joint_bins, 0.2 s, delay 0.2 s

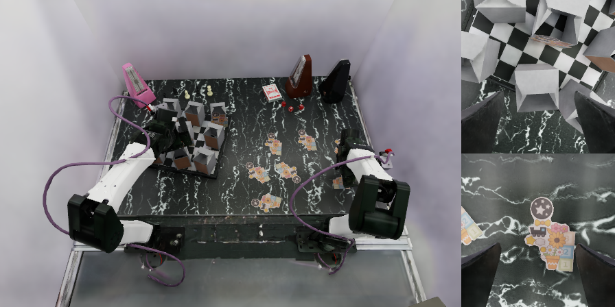R joints -12 82 44 -36 33 74, 248 -429 54, 10 -59 -80, -99 -1 -12, 88. L joints -18 77 62 -39 -16 -30, 325 229 161, 63 9 -77, 27 -96 10, 83. Camera -157 -3 956, 48 3 -88, 0 -100 -3

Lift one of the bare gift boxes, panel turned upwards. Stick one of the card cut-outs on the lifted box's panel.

128 136 128 127 128 128 253 128 141 130 127 128 128 234
